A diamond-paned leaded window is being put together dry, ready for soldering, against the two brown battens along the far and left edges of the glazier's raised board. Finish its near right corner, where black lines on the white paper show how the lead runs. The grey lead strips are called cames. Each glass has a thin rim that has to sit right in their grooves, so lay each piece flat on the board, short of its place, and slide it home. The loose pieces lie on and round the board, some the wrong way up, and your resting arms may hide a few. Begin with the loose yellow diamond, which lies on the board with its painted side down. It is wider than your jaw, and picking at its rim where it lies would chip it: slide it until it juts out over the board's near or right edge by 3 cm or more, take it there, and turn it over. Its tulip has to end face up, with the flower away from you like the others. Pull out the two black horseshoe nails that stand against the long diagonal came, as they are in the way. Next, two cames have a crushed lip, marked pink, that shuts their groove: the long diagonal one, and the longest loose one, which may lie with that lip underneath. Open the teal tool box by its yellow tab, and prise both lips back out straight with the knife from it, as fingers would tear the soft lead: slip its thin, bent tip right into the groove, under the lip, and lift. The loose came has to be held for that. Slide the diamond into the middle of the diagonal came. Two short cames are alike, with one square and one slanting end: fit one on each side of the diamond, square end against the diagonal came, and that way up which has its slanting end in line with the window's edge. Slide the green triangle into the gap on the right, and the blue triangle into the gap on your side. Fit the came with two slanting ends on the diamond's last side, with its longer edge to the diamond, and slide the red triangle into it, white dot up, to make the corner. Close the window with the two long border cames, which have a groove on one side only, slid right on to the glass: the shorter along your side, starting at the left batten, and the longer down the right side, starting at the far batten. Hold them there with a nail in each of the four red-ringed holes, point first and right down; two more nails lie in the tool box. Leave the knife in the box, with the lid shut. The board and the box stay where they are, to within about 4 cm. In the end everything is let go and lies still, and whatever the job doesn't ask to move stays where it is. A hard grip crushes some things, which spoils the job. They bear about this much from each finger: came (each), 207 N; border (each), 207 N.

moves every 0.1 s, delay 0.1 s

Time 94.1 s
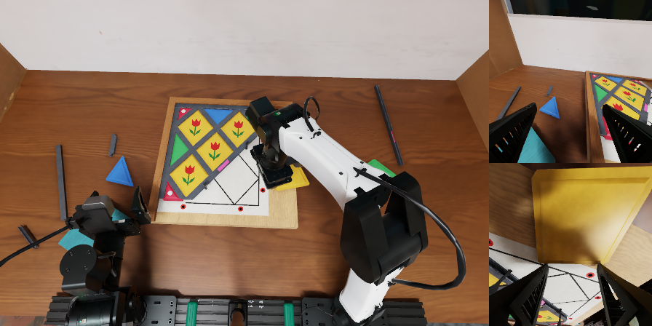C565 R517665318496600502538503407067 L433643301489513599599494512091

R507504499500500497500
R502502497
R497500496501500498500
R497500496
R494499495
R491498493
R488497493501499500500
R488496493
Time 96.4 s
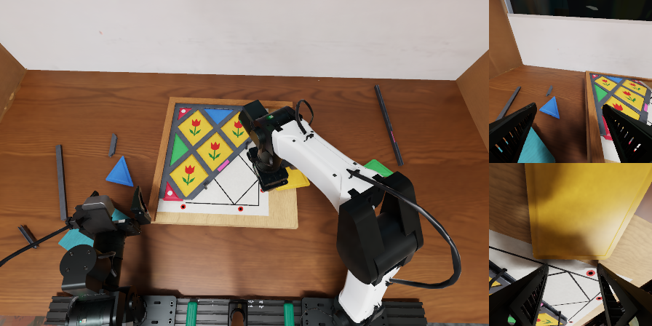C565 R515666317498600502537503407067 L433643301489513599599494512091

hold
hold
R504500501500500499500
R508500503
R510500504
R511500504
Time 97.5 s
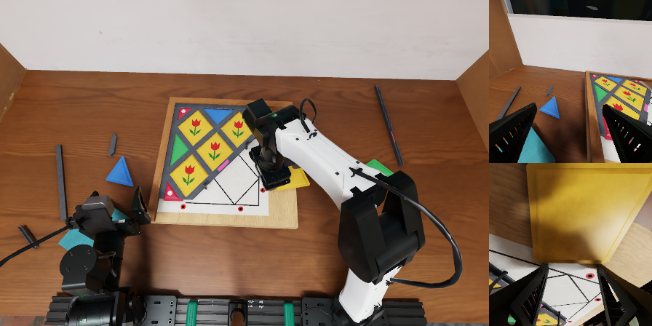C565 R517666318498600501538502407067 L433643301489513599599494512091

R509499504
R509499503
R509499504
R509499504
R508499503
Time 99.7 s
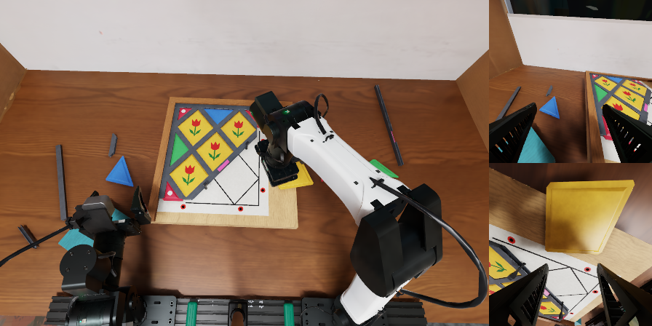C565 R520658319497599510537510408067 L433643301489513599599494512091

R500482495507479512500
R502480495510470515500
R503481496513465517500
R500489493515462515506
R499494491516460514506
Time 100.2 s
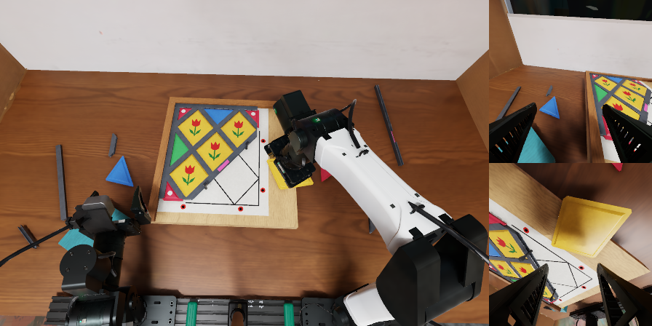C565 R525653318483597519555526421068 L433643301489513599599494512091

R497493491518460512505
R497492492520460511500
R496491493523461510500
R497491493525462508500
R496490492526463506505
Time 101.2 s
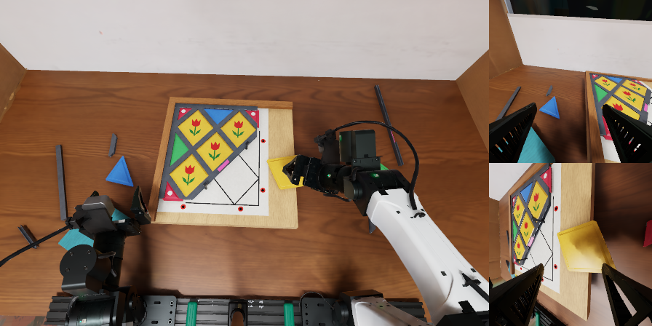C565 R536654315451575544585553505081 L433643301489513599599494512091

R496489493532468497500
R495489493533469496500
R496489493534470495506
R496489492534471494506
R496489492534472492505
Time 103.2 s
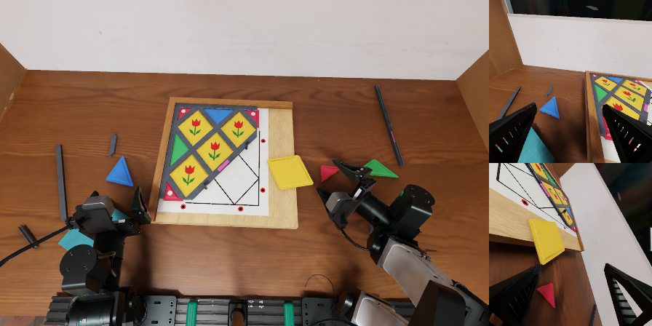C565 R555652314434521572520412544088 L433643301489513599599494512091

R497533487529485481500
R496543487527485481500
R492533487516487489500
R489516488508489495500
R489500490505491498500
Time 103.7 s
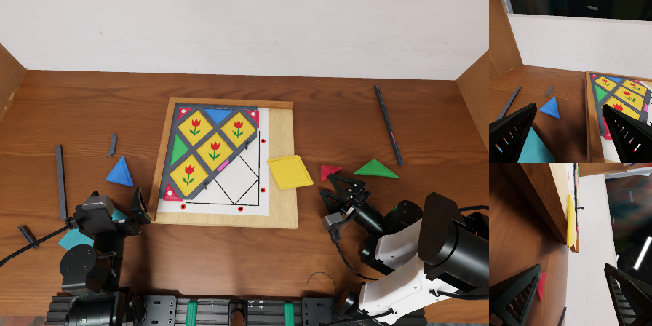C565 R558665313432514572493401512088 L433643301489513599599494512091

R491497492503492500500
R491497493502493501500
R492497494502493501500
R493498495501494501500
R494499496501495501500
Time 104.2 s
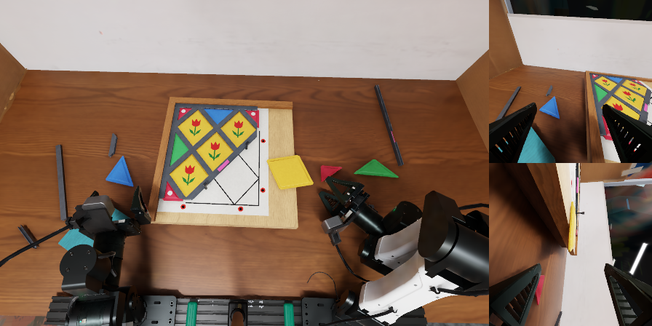C565 R557664312429512569491401509088 L433643301489513599599494512091

R497499498
hold
hold
hold
R501501502
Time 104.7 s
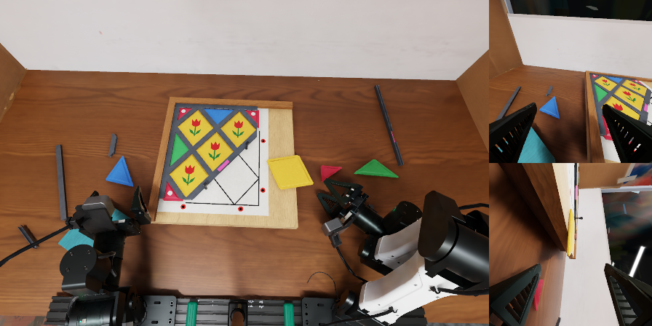C565 R556664311426511566492401508088 L433643301489513599599494512091

R501500502
R501499502
R501499502
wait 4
R493500505500498500500
R486501509500495500500
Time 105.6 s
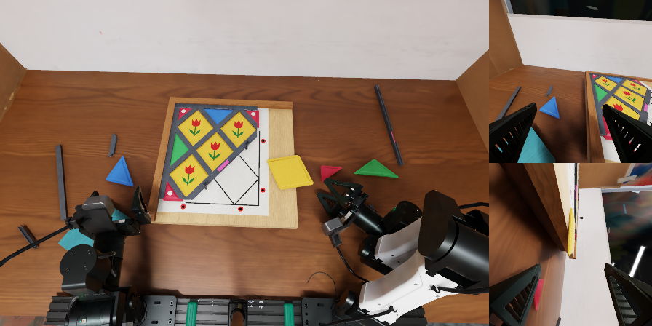C565 R556664311426511566491401507088 L433643301489513599599494512091

R482502512499494501500
R480503512498494501500
R482503512498494501500
R485503511498495501500
R488504509497496501500
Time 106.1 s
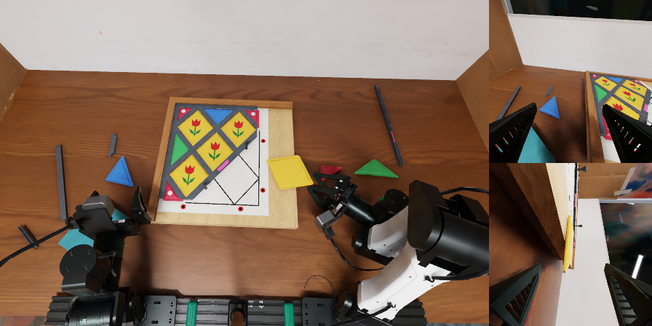C565 R549664316419510558490401504088 L433643301489513599599494512091

R492504505497498501500
R493503504
R492504504498499501500
R492503506498498500500
R492503506498498500500
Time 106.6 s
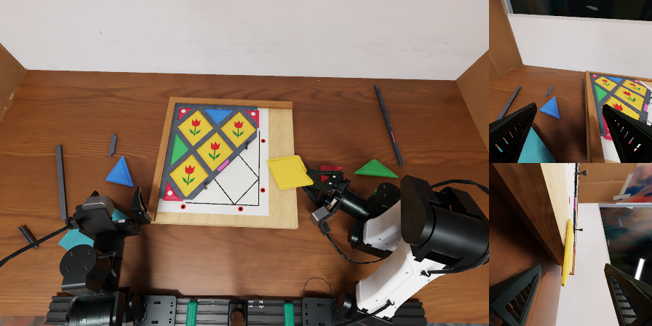C565 R545665318417511554490401505088 L433643301489513599599494512091

R492501506499498500500
R493500505
R496501503
R498503502
R499503501
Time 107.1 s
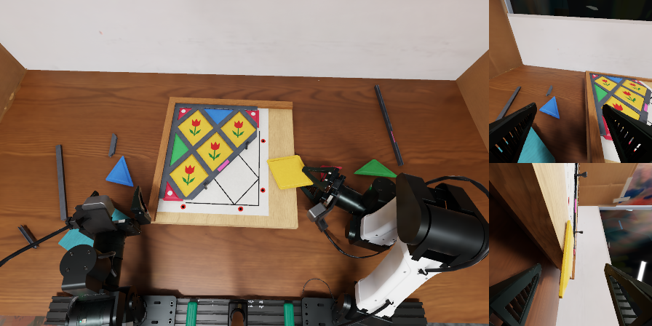C565 R543664319415511552490401505088 L433643301489513599599494512091

R499502501
R499501501
hold
hold
R500501500499500500460
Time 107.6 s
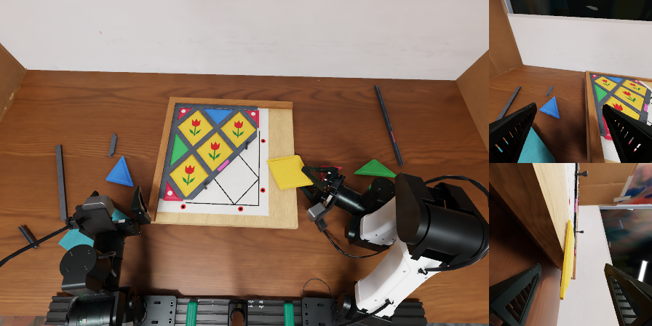C565 R542665319415511552490401506088 L433643301489513599599494512091

R500501500500500500460
R500500500500500500460
R500500500500500500460
R500500500500499500461
R500500500500499500480
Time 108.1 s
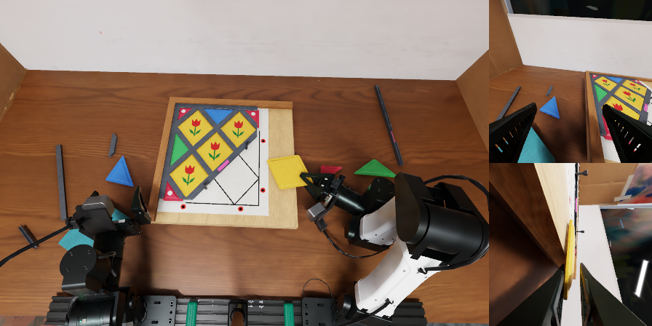C565 R542665319416511552490401506014 L433643301489513599599494512091

R500500500500499500491
R500500499501500500491
R500500499501500500491
hold
hold
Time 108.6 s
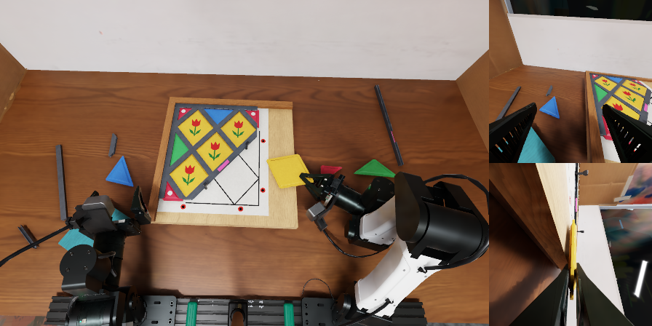C565 R542665320415511552490401506009 L433643301489513599599494512091

hold
hold
hold
hold
R500488499
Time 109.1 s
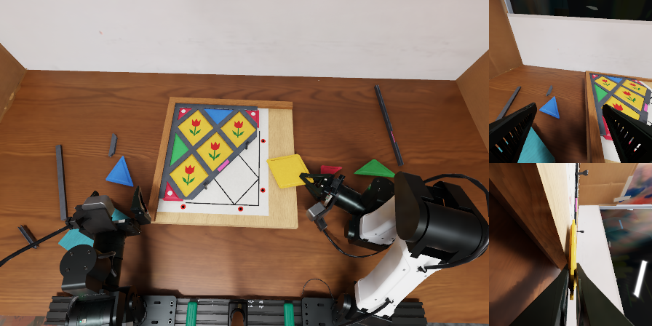C565 R542665320415511552490401505009 L433643301489513599599494512091

R500476499
R500467499495500503491
R500461500494500505491
R500464501482501513492
R501467502471502520492
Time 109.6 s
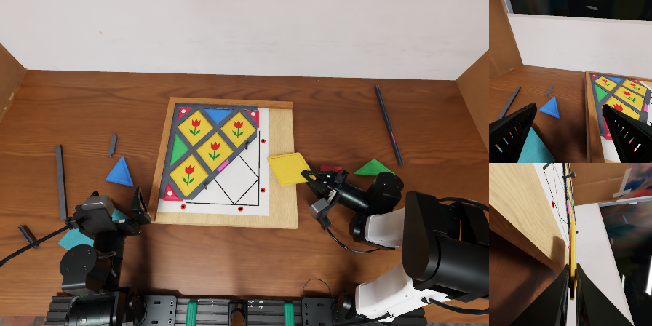C565 R542658319415513551496402517009 L433643301489513599599494512091

R502469503462503525492
R501468503458503528492
R501467503457503529492
R501467502455503530492
R501470502454503531492
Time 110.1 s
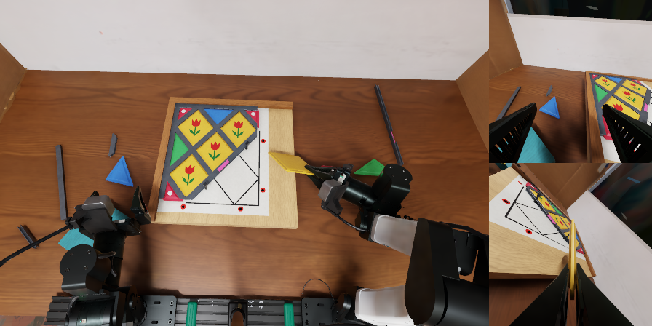C565 R542652318414513550526428564009 L433643301489513599599494512091

R502471502454503531492
R502476501452503531492
R502477501452503530492
R503479501453503530492
R504480502454503529492
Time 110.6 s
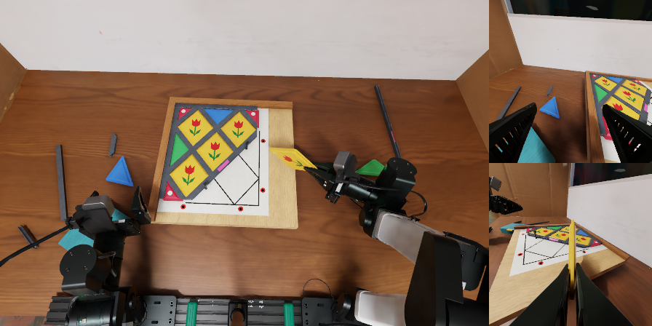C565 R541648317413511547547495588009 L433643301489513599599494512091

R504482501453503530492
R504482502453503529491
R504484502452503529492
R504485502452503529492
R504485502452503529492
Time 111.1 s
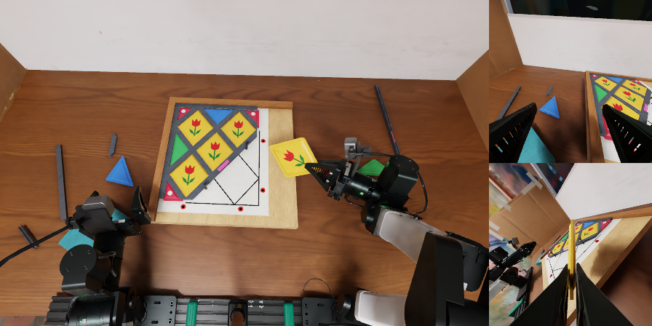C565 R541646317412509546541564565009 L433643301489513599599494512091

R504486502451503529492
R504487502450503528491
R505488503450503528491
R505487503467502519492
R504487503482501512491
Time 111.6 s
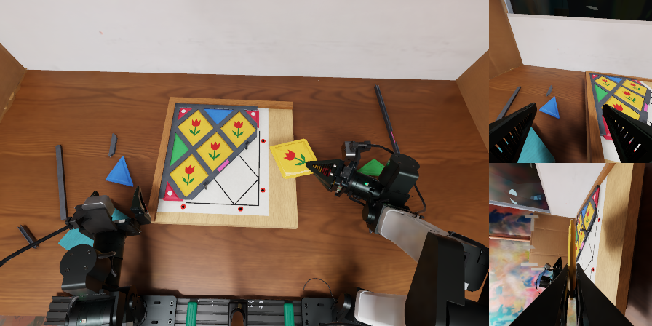C565 R541645317412509546513599507009 L433643301489513599599494512091

R504488502494500505491
R504488502
R503489502
R504487503505499500492
R503489502505499500491
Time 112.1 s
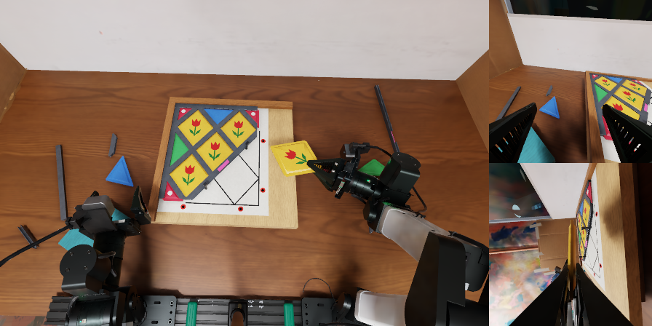C565 R541644317412508546506600493009 L433643301489513599599494512091

R502492500504499500492
R500495500
R500496500
R500497500
R500498500
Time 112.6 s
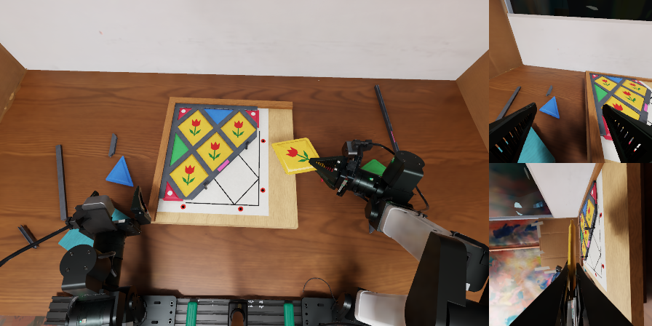C565 R542642317411507545505600496009 L433643301489513599599494512091

hold
hold
hold
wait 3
R499506494498498497492
R498512488497495494491
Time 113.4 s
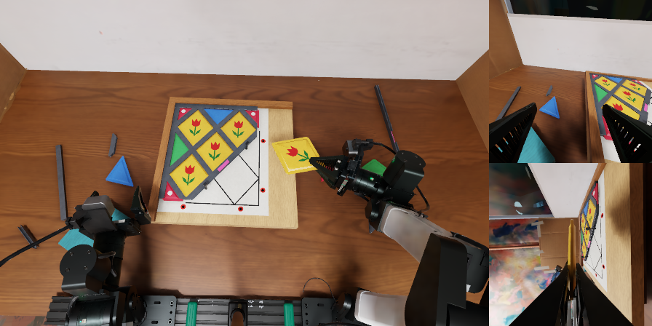C565 R542642317411507545505600493009 L433643301489513599599494512091

R498512486505492491492
R499508488516490488492
R500510489520488490492
R499516488518487493492
R499519488520487496492
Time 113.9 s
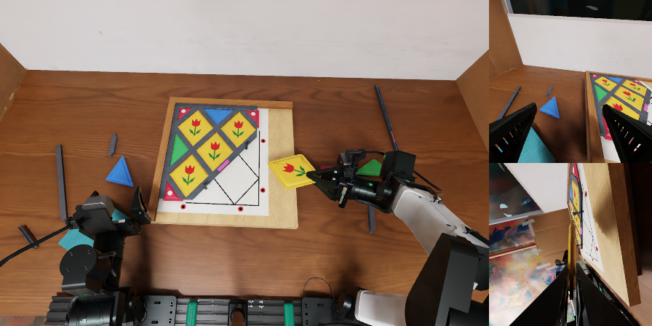C565 R541646309407516534509597477009 L433643301489513599599494512091

R499518488521488498492
R499517489523489501492
R499517488522491503492
R499520493522494502492
R500521497521497501492
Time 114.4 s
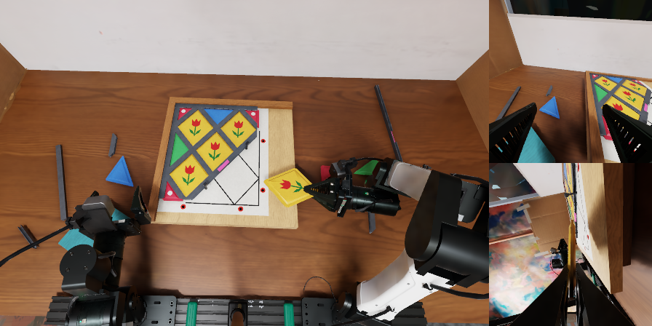C565 R540653302403511521508598484009 L433643301489513599599494512091

R500515499514499501492
R500513499508500502492
R500512500503501502492
R500513500
R499510500
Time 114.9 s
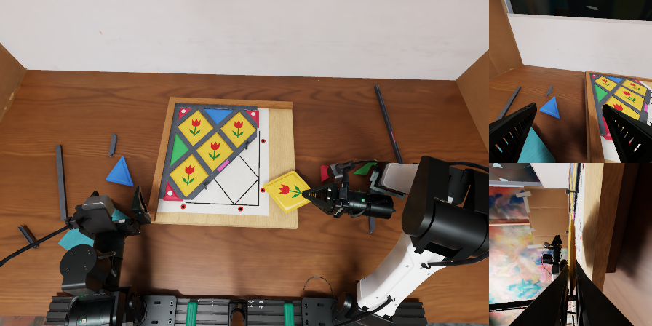C565 R540658302402508520509600501009 L433643301489513599599494512091

R499510499497501503491
R499511498496501503492
R499513498496501503492
R499513498497501503491
R499510498497501503491
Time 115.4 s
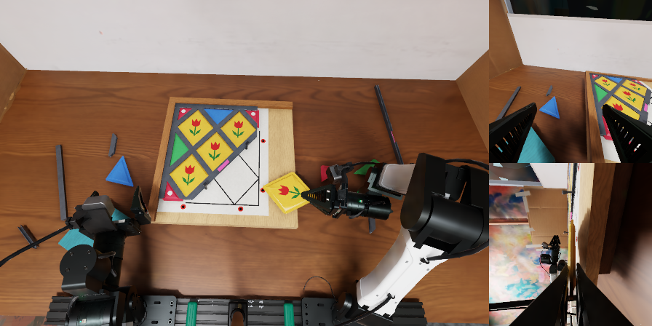C565 R540661302402508520509600501009 L433643301489513599599494512091

R499507499497501502492
R499505499498501502491
R499504499497501502491
R499503498496501503491
R499503498496501503491
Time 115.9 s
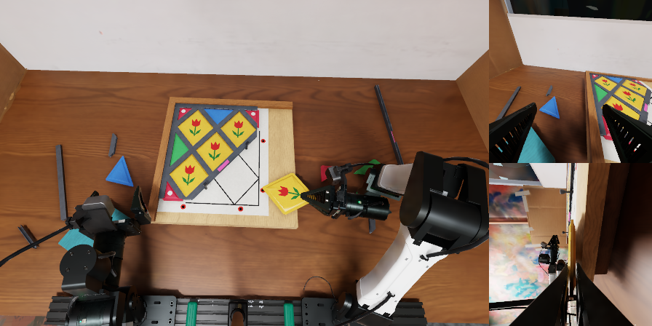C565 R540663302402508520509600502009 L433643301489513599599494512091

R499503499497501502491
R499502499
hold
hold
R499501498
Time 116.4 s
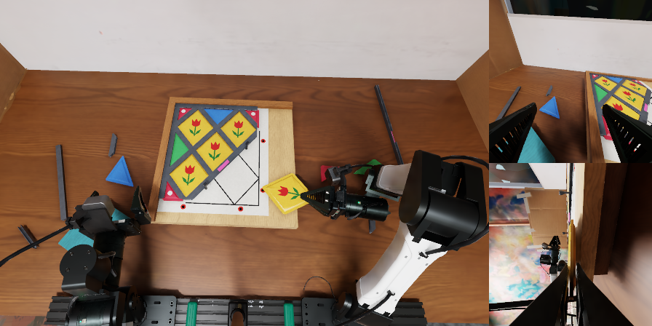C565 R540663302402507521507600501009 L433643301489513599599494512091

R499501498
R499501498
R499501498
hold
R500500499499500500540
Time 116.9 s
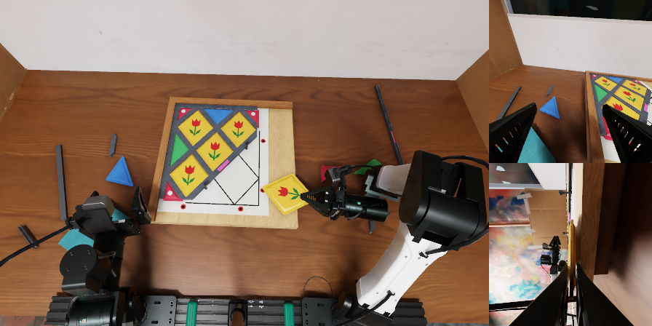C565 R540663302402507521507600499009 L433643301489513599599494512091

R500500499500500500540
R500500499500500500538
R500501499500499500513
R500501499500499499506
hold
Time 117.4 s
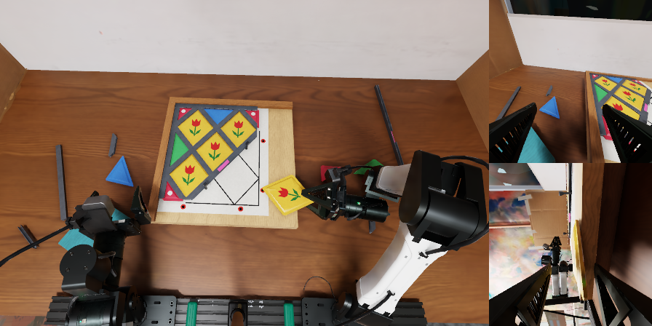C565 R540663302402506521506600498059 L433643301489513599599494512091

hold
hold
R510499497500503499500
R521499495500506499500
R527498493500508500500
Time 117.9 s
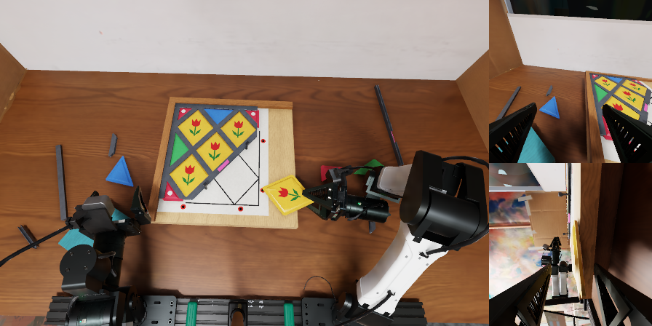C565 R542663302403506524506600497059 L433643301489513599599494512091

R524499493503507499500
R518502493504505498500
R510503494503502498500
R508502494501501499500
R507502494500501499500
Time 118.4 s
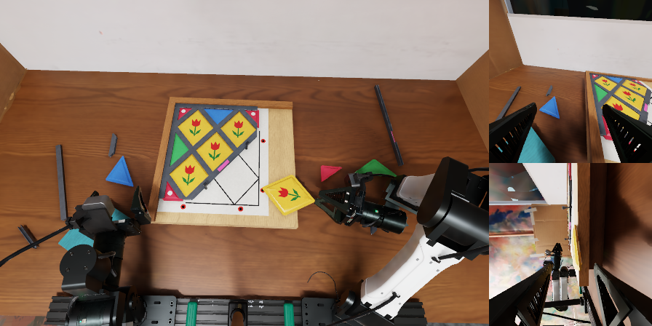C565 R551662301406506534506600498059 L433643301489513599599494512091

R508502494500502500500
R508502494
R508501494500502500500
R508502495
R506502495500501499500
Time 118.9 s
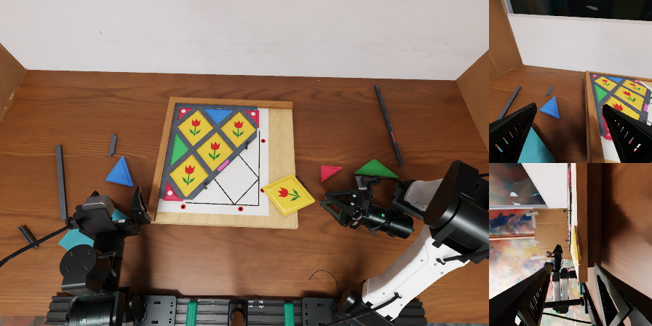C565 R554662300408506539505600498059 L433643301489513599599494512091

R503502496
R500502496
R499501497
R499501497
R500501497
R500501498
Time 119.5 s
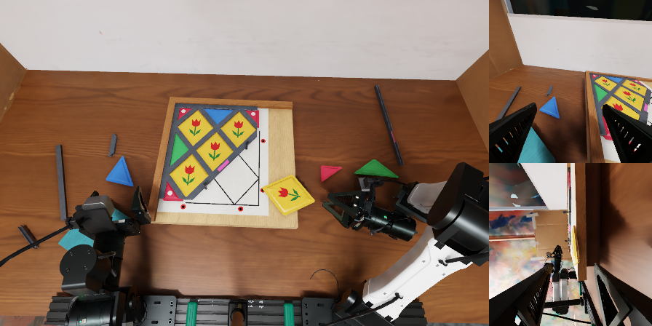C565 R555662299408506539506600497059 L433643301489513599599494512091

hold
hold
hold
hold
R499492500504500497500 L492488503489497499500
R499483501508499494500 L484477505477494498500
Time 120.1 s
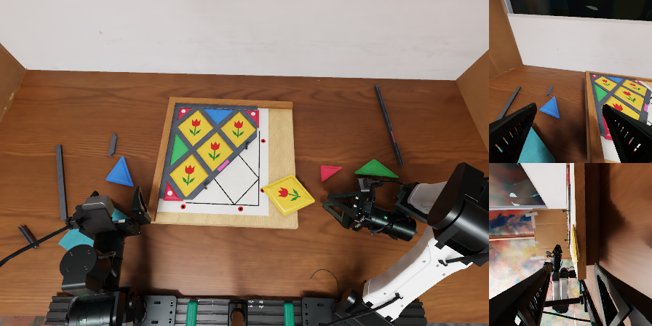C565 R555662299408507539506600497059 L433644301489515598599494512091

R494476504512491490500 L477472507471492497500
R490474508515483487500 L477474509473493497500
R485476511517476484500 L478485509473494496500
R482477512519472482500 L478491510473495496500
R481479511519470482494 L477493510473495495500
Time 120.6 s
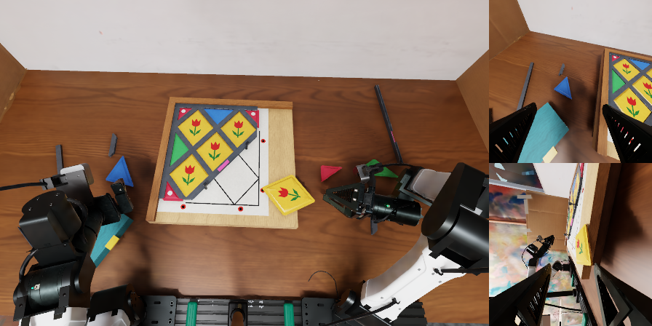C565 R553655301404514525518597514059 L424640303481559578596496527091

R481482511519469482494 L477494510473495494500
R481488510519469481494 L477506510473494493500
R481493510520470481500 L476517511474494492500
R481496509519470482500 L483514507484496495500
R482497510519470482500 L489503505494498499500
